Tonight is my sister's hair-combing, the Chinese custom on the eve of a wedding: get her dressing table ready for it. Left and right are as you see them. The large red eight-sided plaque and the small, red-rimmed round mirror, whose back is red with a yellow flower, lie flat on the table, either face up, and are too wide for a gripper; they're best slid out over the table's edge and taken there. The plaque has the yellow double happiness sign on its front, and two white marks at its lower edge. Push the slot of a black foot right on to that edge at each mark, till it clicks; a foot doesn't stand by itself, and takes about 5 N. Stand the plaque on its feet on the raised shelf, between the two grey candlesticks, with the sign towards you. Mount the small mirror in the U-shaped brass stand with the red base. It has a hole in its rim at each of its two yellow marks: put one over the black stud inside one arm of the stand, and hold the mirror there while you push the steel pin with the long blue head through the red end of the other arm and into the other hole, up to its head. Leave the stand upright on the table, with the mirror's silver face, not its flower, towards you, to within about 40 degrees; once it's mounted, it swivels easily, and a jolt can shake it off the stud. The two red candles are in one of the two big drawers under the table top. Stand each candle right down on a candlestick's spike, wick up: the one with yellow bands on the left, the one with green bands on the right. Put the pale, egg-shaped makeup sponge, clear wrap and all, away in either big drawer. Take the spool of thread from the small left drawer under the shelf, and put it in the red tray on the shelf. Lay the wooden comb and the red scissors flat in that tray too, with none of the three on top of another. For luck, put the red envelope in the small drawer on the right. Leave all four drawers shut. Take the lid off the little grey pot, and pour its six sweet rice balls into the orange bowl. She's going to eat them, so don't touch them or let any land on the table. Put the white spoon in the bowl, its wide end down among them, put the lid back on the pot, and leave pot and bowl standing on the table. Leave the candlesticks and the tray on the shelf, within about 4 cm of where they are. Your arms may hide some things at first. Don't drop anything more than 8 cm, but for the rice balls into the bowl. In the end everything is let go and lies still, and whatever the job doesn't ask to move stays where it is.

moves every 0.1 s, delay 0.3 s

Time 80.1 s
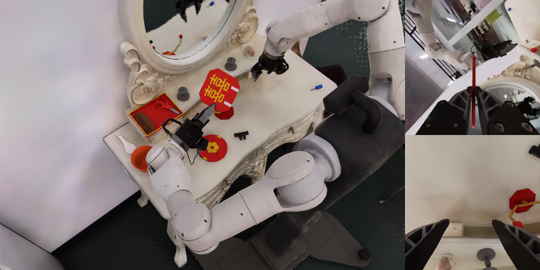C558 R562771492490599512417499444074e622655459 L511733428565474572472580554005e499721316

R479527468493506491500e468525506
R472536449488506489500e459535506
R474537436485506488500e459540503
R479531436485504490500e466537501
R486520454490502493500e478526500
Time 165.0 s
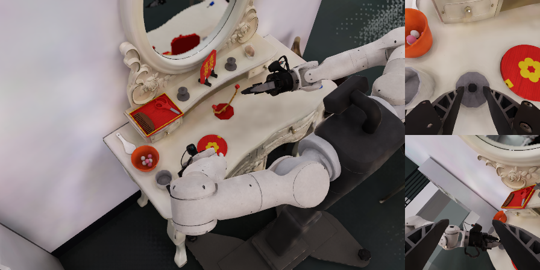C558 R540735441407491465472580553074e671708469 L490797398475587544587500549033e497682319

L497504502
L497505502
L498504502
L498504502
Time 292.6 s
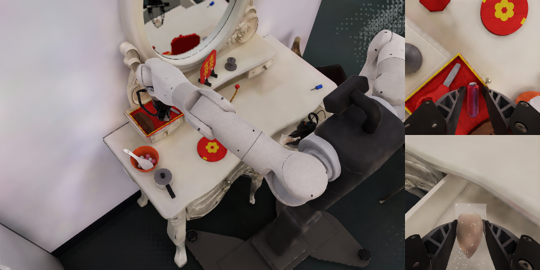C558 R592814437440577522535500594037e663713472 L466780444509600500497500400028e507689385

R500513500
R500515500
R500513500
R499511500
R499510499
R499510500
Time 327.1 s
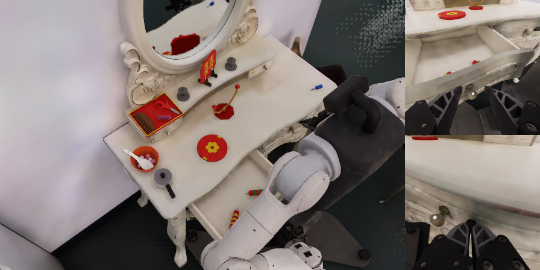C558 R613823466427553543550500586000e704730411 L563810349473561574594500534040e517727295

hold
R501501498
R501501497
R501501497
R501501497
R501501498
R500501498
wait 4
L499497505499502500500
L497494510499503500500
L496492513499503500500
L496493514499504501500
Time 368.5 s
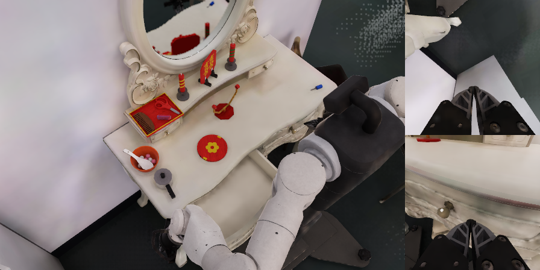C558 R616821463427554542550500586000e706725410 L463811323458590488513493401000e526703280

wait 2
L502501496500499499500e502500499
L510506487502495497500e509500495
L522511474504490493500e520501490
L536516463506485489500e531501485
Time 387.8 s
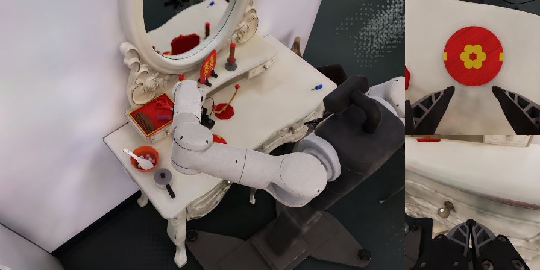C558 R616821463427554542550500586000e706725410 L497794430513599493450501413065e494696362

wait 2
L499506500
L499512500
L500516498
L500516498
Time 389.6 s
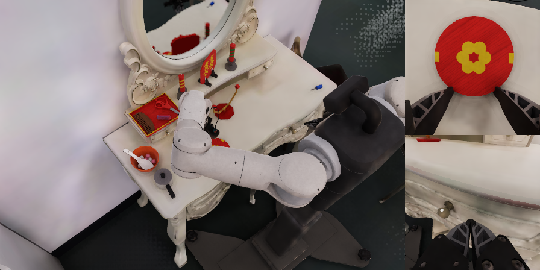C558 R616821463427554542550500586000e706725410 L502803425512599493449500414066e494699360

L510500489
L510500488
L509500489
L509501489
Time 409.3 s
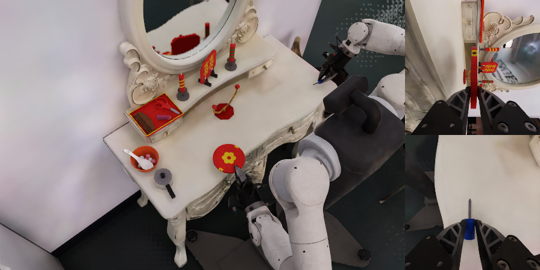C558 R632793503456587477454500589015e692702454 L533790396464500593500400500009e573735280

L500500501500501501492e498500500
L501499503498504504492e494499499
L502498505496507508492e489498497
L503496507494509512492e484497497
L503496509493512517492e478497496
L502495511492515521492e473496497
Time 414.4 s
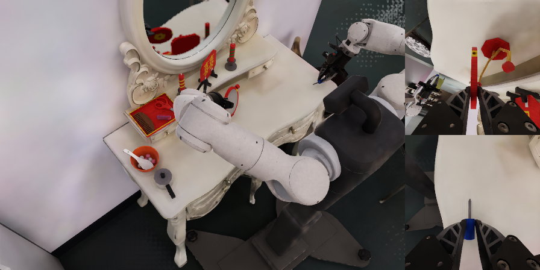C558 R632793503456587477454500589015e692702454 L525766457549567556415525546009e503669366

L505502510501516512492e515499519
L503501507501509507492e509499511
L501500503500503502492e503500504
hold
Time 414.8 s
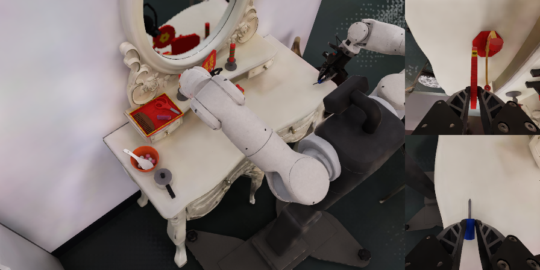C558 R632793503456587477454500589015e692702454 L528768463547579540433503574009e511667379

hold
hold
hold
R495501499501499500490e499500501
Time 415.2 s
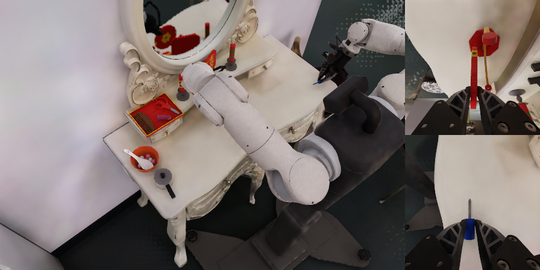C558 R632793503456587477454500589015e692702454 L529768464546580538437500577009e513667381

R480503496504498502490e499500502
R461504492507496504490e498500503
R446503485510494505490e496500504
R437500478512492507490e496501504
R435496472512492509490e496501504
R441493470510493510490e497502503
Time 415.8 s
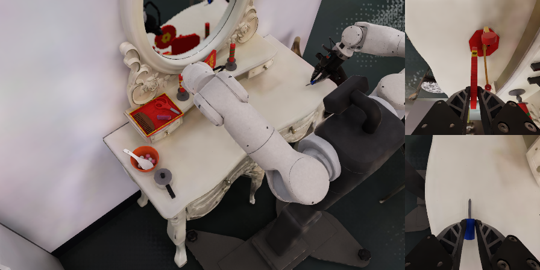C558 R621793501454587483452491587015e692702455 L529768464546580538437500577009e513667381

R453491472508494509490e497503502
R472494481505496505490e499503501
R489498491502498502490e499502500
R498501497
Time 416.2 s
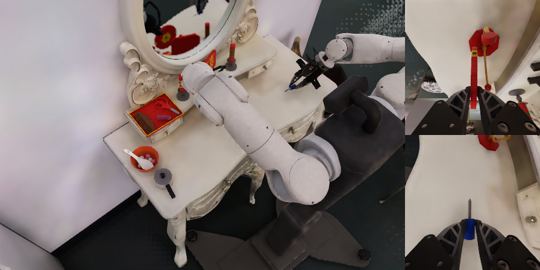C558 R597791492444582493446470579015e690702456 L529768464546580538437500577009e513667381

hold
hold
hold
hold
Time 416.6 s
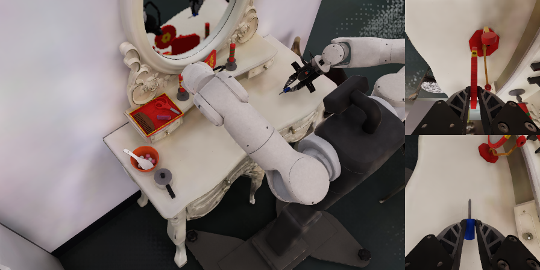C558 R592790488441581494445466577015e690702457 L529768464546580538437500577009e513667381

R496502500501500500490e498501502
R484508496505499499490e492504508
R467514488510499499490e483509515
R451515477513498502490e477517518
R441511467515497506490e474526517
R436502459516498511490e474534513
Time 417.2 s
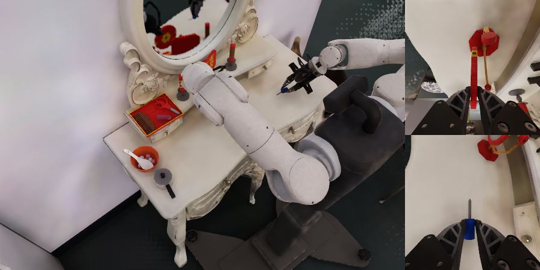C558 R587792488442581499446462575015e687704459 L529768464546580538437500577009e513667381

R439490455514500514490e476538507
R449480458511502515490e481538501
R463477468508503514490e487532497
R479484479504503509490e493521496
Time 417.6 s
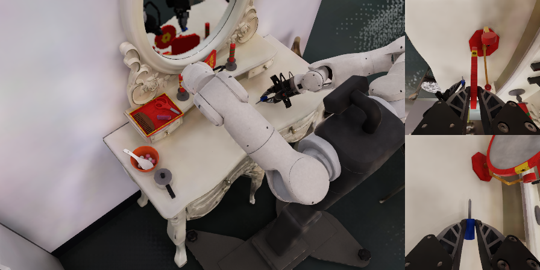C558 R563794477433572518451439562015e678714465 L529768464546580538437500577009e513667381

R493494490501501504490e497509498
R498499497
hold
hold
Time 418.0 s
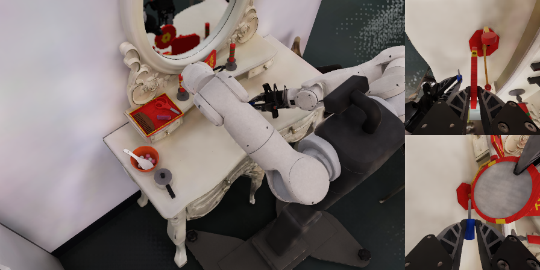C558 R551786467423558528464426556015e672725464 L529768464546580538437500577009e513667381

hold
L498500501
L496501502
L495501503
L496501503500499500492
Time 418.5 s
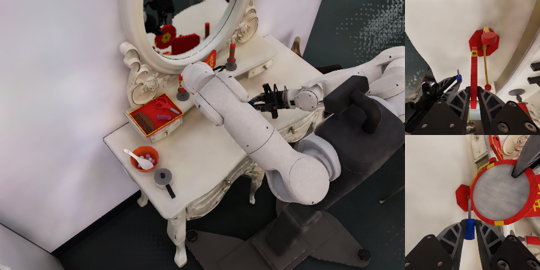C558 R550786466423557528465425556015e672725464 L529768464546580538437500577009e513667381

L497500503
L497501502499499501492
L496501503
L496501503
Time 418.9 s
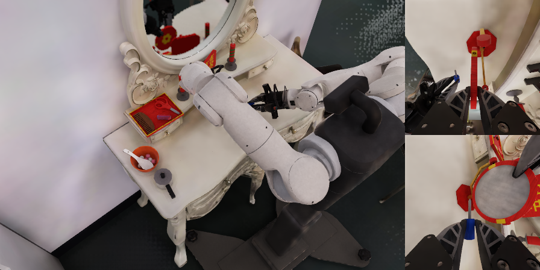C558 R550786466423558528464425556015e672725464 L527768465546580538436501577009e513668382

L497501502
L498501501
L497501502499499500492
L496501503
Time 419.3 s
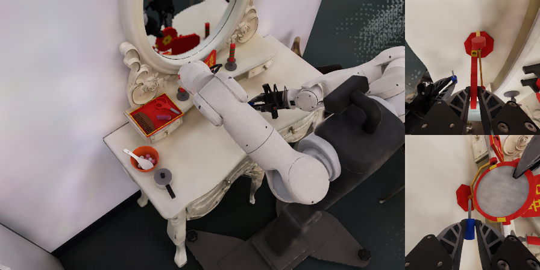C558 R550786466423558527464425556015e672725464 L526769466545581538435501576009e513669383

L496501503
L498501502
hold
hold
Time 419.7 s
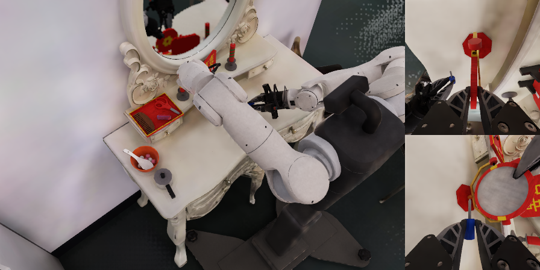C558 R550786466423558527464425556015e672725464 L524769467545581538435501576009e513670383

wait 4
L500500499
L499500499
L498500498500499500492
L496500498500498500492
L496499499500495500492
L496499501500493500492
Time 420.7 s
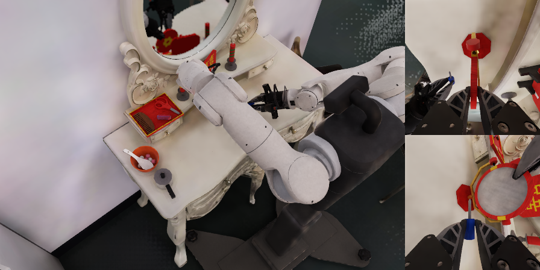C558 R550786466423558527464425556015e672725464 L524769467545581537435501576009e513671383

L498499501500493500492
L497500501500493500492
L498499500500496500492
L498499499
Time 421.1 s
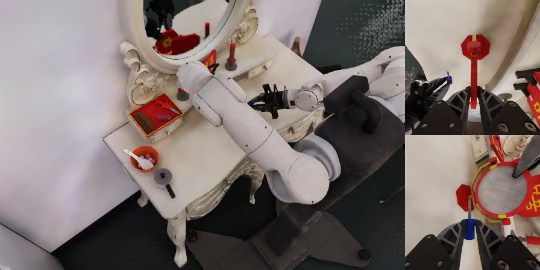C558 R550786466423558527464425556015e672725464 L523769467542581541429502571009e513669382

L498498499
L498498498
L498498498
L498499498
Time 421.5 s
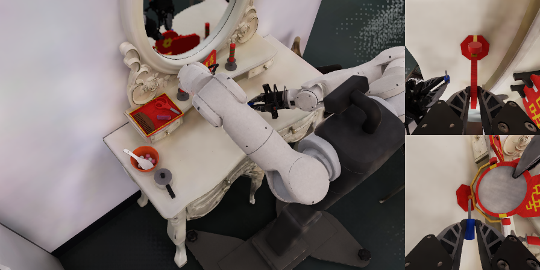C558 R550786466423558527464425556015e672725464 L522769467541581542426502567009e512668381

L498499499
L498498499
L497498498
L497498498
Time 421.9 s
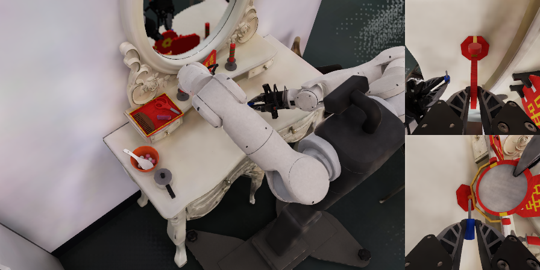C558 R550786466423558527464425556015e672725464 L522769467541581542426502567009e512668381

L499499499
L500500500
hold
hold
hold
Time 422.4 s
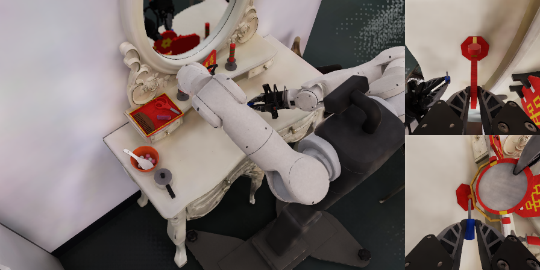C558 R550786466423558527464425556015e672725464 L521769466540581542426502567009e512668380

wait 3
R500498506500499500490
R500497512500497500490
R500495518
R499494518501498500490
R499494516501497500490
R500494518501497500490
R499494518500497500490
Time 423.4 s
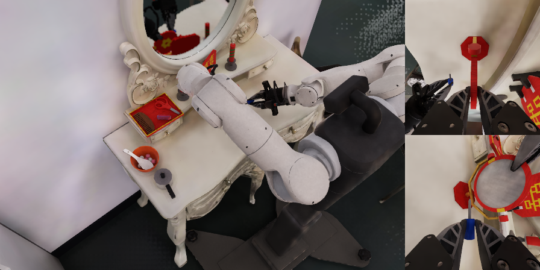C558 R550786470422558524462426555015e673723464 L521769466540581542426502567009e512668380

R499494518500498500490
R500494518501498500490
R500495518501497500490
R500495518501497501490
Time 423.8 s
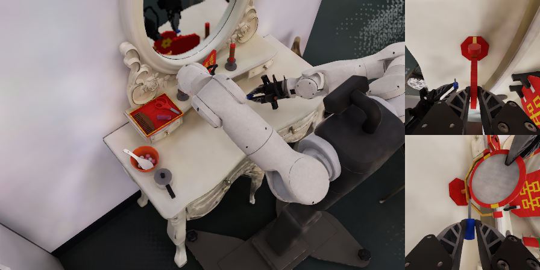C558 R550784475421558520459426553015e674720465 L521769466540581542426502567009e512668380

R499494518501498501490
R500494518500498500490
R499494517500497500490
R500496513
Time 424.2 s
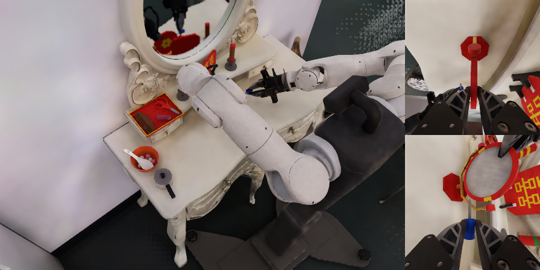C558 R549783481420558516457426551015e674719465 L521769466540581542426502567009e512668380

R500496511501499500490
R499495510501498500490
R498494513501498500490
R498495511500498500490
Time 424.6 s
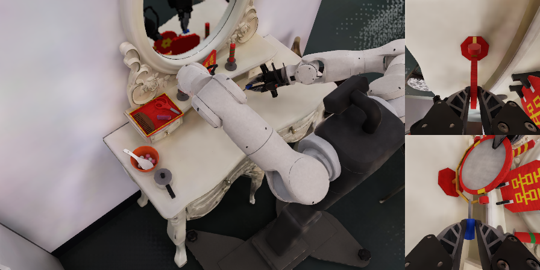C558 R549782486420558513455426550015e674718466 L521769466540581542426502567009e512668380

R499496510
R499496509500499501490
R499496508500498501490
R499496508
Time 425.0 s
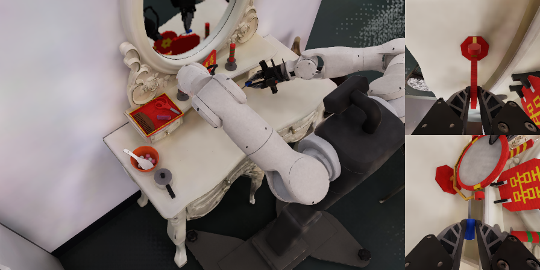C558 R549781490419558511453426548015e673717466 L521769466540581542426502567009e512668380

R499496508
R498496506500499500490
R498497506
R499496507501499501490
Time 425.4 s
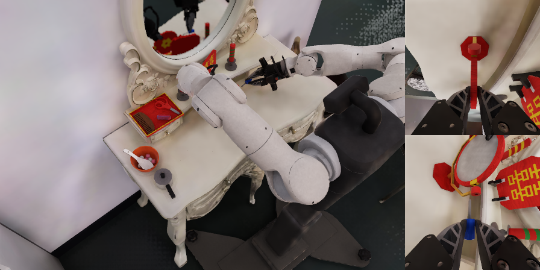C558 R549780492419558509453426547015e673717466 L521769466540581542426502567009e512668380

R499497506501498501490
R499497505
R498497502
R496497499
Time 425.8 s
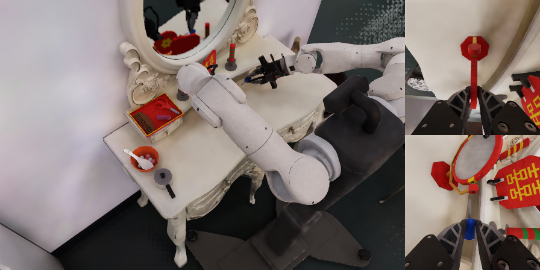C558 R548779494419557508452426546015e672717467 L521769466540581542426502567009e512668380

R495497498
R495497497
R495497497
R496497498
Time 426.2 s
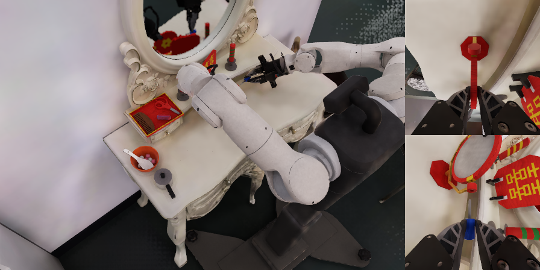C558 R548779494418557508452425546015e672717467 L521769466540581542426502567009e512668380

R497498499
R499498500
R499498501
R500498501
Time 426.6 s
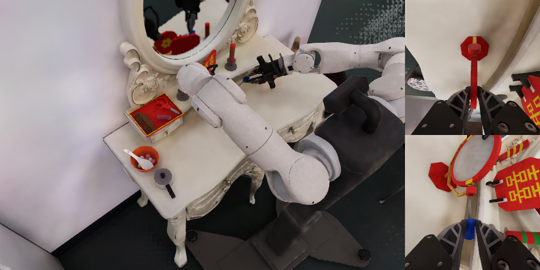C558 R546779493418557507452425546015e671718467 L521769466540581542426502567009e512668380

R500498501
R500498501
R500498501
R500498501
R499498500
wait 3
L499500500501499500492
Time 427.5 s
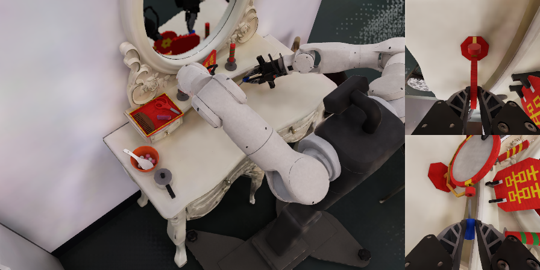C558 R546779493418557508452425546015e671718467 L521769466540581542426502567009e512668380

L499500500501498500492
hold
L499500499
hold
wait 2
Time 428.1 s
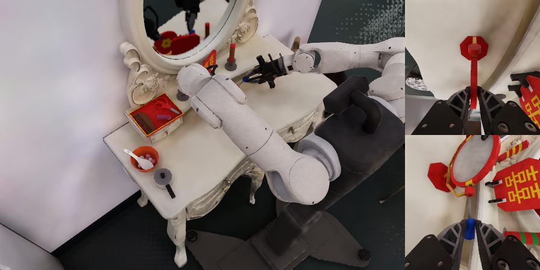C558 R546779493418557508452425546015e671718467 L521768466540581544425501566009e512668380

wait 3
R500500499500501500490
R499499497
R498499496
R498500496
R497501496
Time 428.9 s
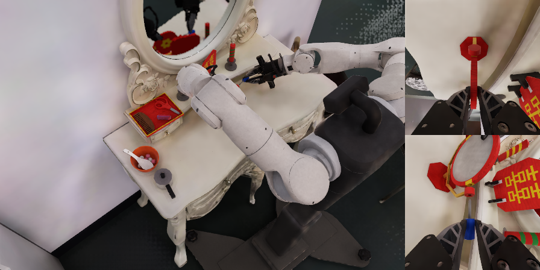C558 R546778493418557508452425546015e671718467 L521768466540581544425501566009e512668379

R498501497
R498501497
R497501496
R497501495
